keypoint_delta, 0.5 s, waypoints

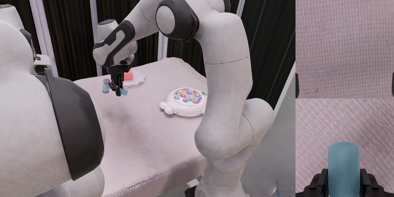R -123 709 989, 10 99 0, -26 2 -96, 26. L -343 530 595, 1 100 -3, 40 -3 -92, 85. Camera 827, 1 61 79, 100 -1 0

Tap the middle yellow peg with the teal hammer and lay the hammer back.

R483556500478501473491499523
